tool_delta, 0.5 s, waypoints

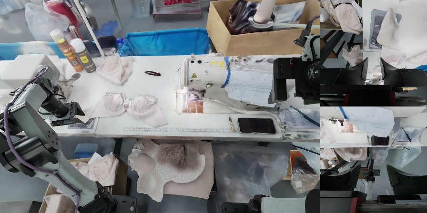R 314 390 257, 1 89 45, 100 3 -8, 87. L -415 624 356, -4 100 9, -13 -9 99, 40. Camera 700, -7 84 54, 100 9 0

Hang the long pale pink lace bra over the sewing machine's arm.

L516513511501499477499
